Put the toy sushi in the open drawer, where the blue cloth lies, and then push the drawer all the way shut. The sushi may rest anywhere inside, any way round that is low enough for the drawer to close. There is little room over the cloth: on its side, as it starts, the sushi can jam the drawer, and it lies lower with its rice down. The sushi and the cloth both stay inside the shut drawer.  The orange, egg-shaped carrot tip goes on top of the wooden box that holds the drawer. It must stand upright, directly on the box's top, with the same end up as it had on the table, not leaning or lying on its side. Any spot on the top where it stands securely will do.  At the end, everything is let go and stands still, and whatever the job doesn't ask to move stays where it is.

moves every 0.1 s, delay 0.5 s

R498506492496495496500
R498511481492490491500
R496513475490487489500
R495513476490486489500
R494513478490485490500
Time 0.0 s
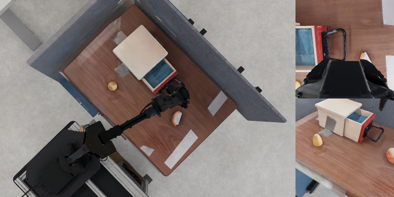C588 R526818263505600507435498576051

R495513478490485490500
R496513479490486489500
R496514480490486489500
R499516484489486490500
R501517488490487490500
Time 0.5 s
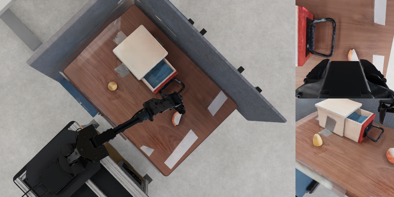C588 R525824254520598497425517563051

R501512492494491494500
R502511494497496498500
R506510495498498498500
R506511495
R505512494498499500500
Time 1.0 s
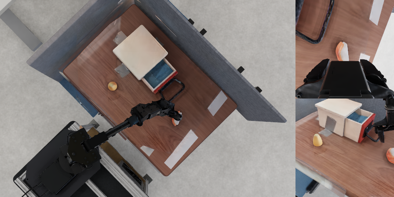C588 R524832246541590487418543537051

R505510494
R505509493
R505510492498500500500
R505510493
R504507493
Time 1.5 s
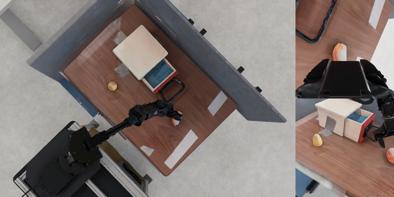C588 R525835246548587487418549529051

R502505493
R503501495
R502502495
R502502495
R501501496
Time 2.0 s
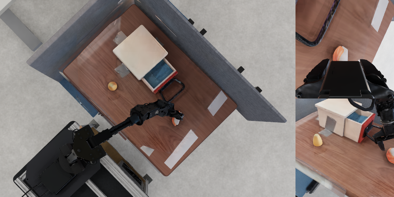C588 R526839246549586487418550527051

R501501497
R501501497
R501500497
hold
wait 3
R504507499
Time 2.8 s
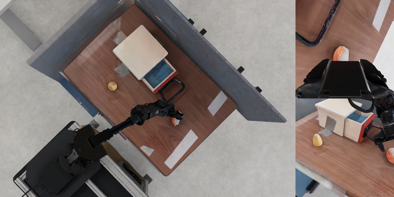C588 R527840245548587487417550526051

R507514498
R509520497
R509521496
R509518497
R509514498
R506510499501500499460
R501510499500501500460
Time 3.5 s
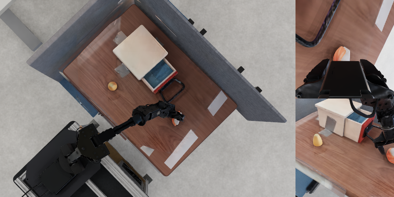C588 R528845244547587486417549525051

R499507498499501501462
R499504498500501501469
R498495499501502504469
R497484498503503506469
R490478498507506510490
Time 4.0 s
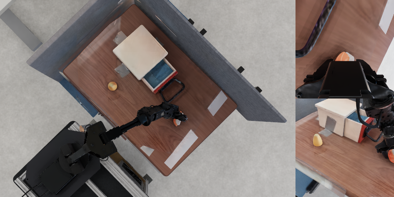C588 R532849244550586487418551525032

R485475498509508513490
R491481499506505507490
R501489500503502500490
R502495502
R501496502
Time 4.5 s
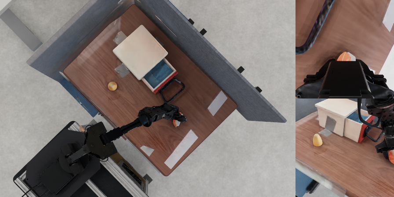C588 R528848243539591488414541530032

R501496502
R502496502
R501497502
R501498501
hold
hold
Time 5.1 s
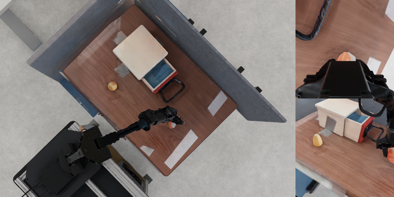C588 R526844242532594491413533536032

R494492506503503506490
R489485511506505511490
R490479521509507512490
R492478528509507513490
R492479533509506513490
R492482534509506513490
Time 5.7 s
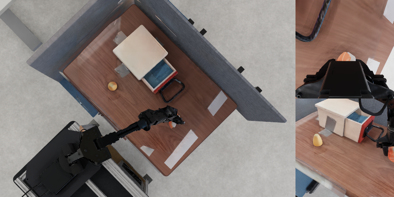C588 R525843243528596492412529539032

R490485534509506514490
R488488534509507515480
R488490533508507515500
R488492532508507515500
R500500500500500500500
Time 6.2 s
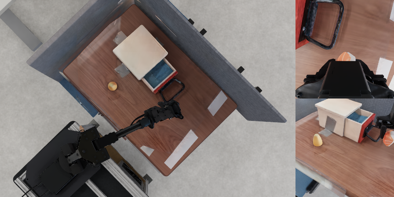C588 R522830253507600506415503553020

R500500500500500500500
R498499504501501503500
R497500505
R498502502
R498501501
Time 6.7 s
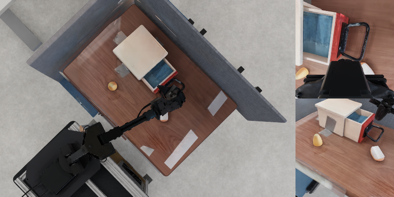C588 R518824266488597520423478560000

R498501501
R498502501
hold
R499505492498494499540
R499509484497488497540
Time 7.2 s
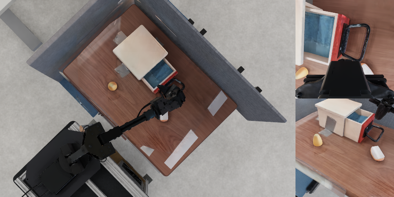C588 R518824266488597520422478559000

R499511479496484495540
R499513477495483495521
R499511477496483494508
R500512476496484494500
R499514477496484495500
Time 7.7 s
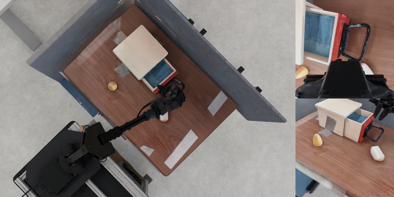C588 R517825265487597519418479554029

R499514479496484495500
R499508486497490497500
R499507488497491497500
R500508488497489496500
R500510488497490496500
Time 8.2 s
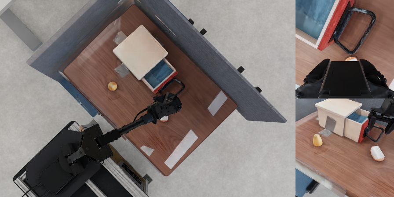C588 R516831257491599510405488530050

R500506491498494498500
R500504493498495498500
R501506495498495497500
R500507495498495498500
R500508495498494499500
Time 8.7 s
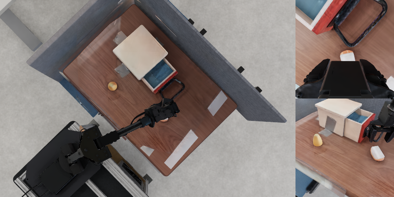C588 R515837251495600504401495511050

R500508496498494498500
R500507497499495498500
R499504497499497499500
R500502498
R500501498
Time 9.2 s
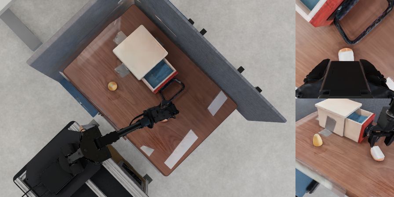C588 R515839250498600503400498505050

R499502498
R500502498
R499502498
hold
hold
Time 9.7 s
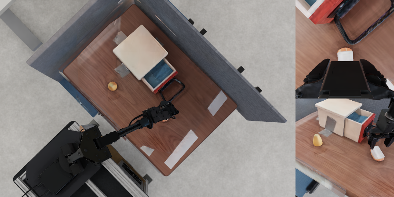C588 R516840249500600502400500502050

hold
hold
R501508500
R502515499500499500500
R502520498
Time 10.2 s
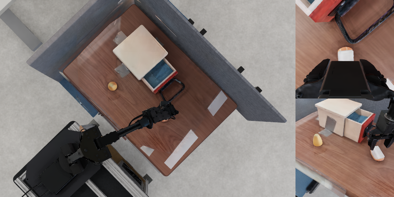C588 R515841249500600501400500501050

R502522496
R501521497
R500518498
R500510498500501501460
R500503498500500501460
R500501498500500501463
R500501499500501500468
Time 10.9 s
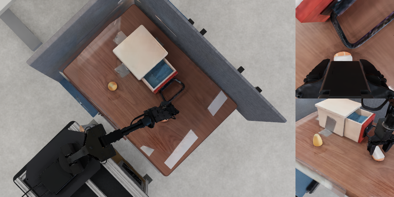C588 R517849249501600501400501499050

R501500499501502500468
R500500499501501500468
R500492499500503501490
R499484498500505501490
R495478498501510502490
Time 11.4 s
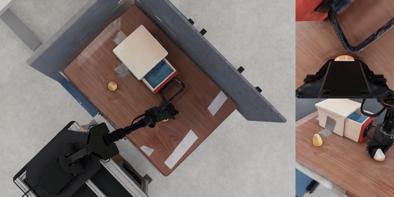C588 R517851249501600501400501498032

R493473500502514501490
R495481501502509500490
R498491501502504500490
R499498500
R499498500
R499498500
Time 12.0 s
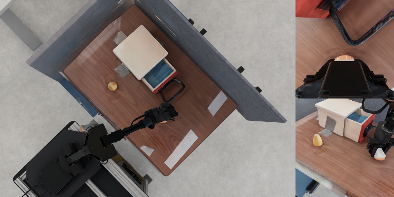C588 R515847247498600500400498505032

R499498501
R500498501
hold
hold
hold
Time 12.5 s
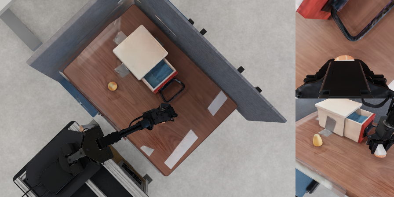C588 R514844247498600502401497510032

R500488506500507501490
R499476511501513502490
R503469522502515502490
R509464532503516501490
R507469538503516502490
R501475544502515502490
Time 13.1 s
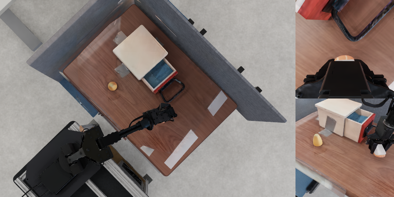C588 R513844247494600501402494516032

R496484544502513503490
R494492543502512503490
R494497534501508503490
R493498534501509503490
R493499538501513503490
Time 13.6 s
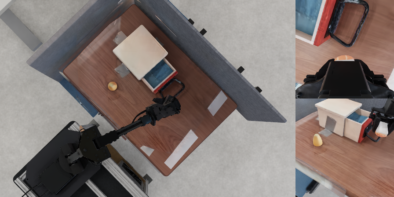C588 R516827259491599508414489550032

R494501528501507502490
R493511519501503501490
R494519513501506502490
R495526511500504501490
R493531510
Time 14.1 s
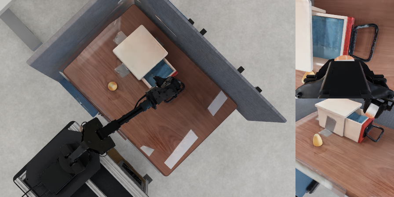C588 R514823273489599513428483567032

R493530508
R493527506
R494522505
R493519504498497502490
R494518503498497502514
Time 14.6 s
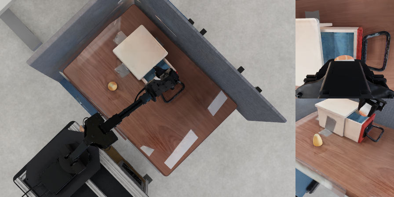C588 R513830281489598517436480574032

R494519501498498503508
R494519501498498503506
R497520499497498502500
R498509497497498502500
R499498496497498502500
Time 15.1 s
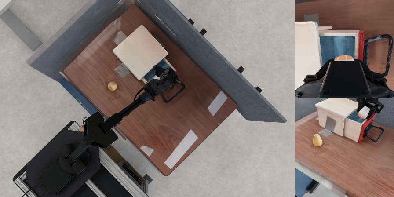C588 R513830282492598519436480574032

R500488494497498503500
R502478495
R503485499
R503494501
R502499500
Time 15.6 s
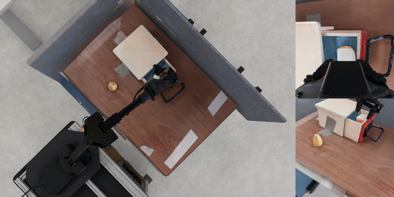C588 R512829282490598519436479574040

hold
R502499500
R502500500
hold
hold
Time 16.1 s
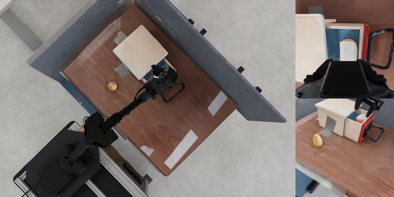C588 R511826281485598515435479573040

R508501492505500504460
R515502485511500509460
R521507479514502512474
R524514476514503513494
R518523482512502512500
R512528488511501511500
R499528500506500508500
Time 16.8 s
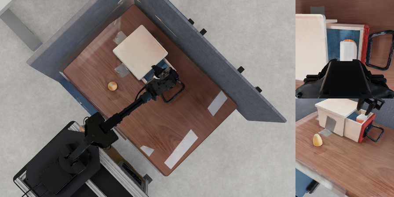C588 R512825280482596519434474570016

R490526510502501503500
R480515522
R473506527
R478501523
R475499527500497501500
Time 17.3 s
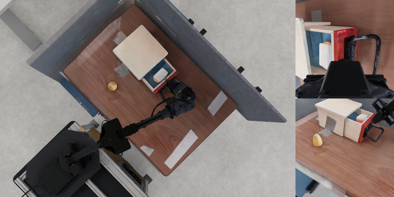C588 R520834272464585539444447563000

R469499534
R475500528
R475499527501497501500
R475499527
R476499526
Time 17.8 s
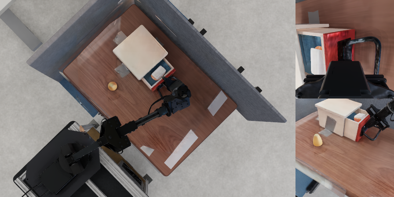C588 R516838277467585541445447565000

R475499525
R480499520
R486500513
R497497500
R503494493
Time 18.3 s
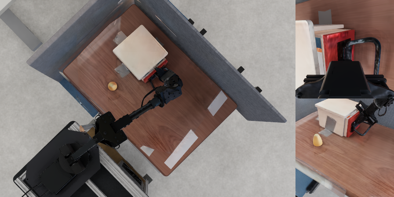C588 R510838286467585541444447565000

R504494493
R511485486
R516475481
R516480485
R510490492
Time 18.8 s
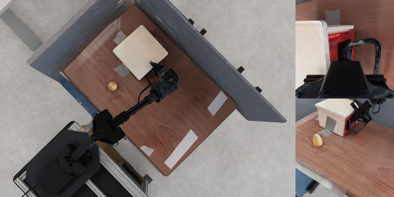C588 R506838289465585540444447564000

R501499498
hold
R498500502
R498500501
hold
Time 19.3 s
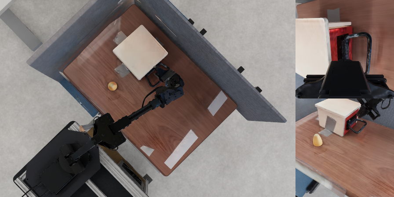C588 R510831284464584541446445564000

R489495496498499498540
R479490491496500496540
R472486488495500494540
R467487488494500493521
R466490491493499494508
R465493493493500494500
R463497493493500493500
R464498494493499494500
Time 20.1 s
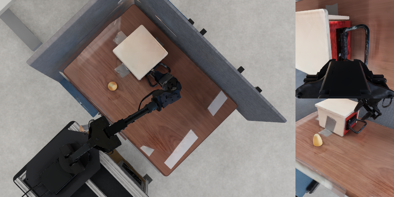C588 R506828279468587538443451566042

R464501498492499493500
R463507500491500491500
R465509501492499493500
R467510502493498493500
R472511502493499493500
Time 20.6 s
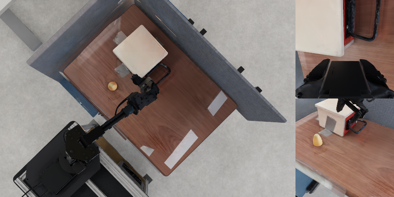C588 R490825274478594526438466570050

R473511502493498495500
R478508503495498495500
R486509502496499496500
R490510502498500497500
R494511501498500498500
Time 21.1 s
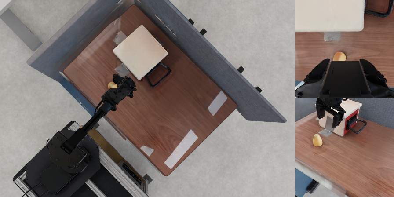C588 R475830273491599511435486575050

R494510500497500499500
R495510500
R495511500498500499500
R495511499497500498500
R495509500
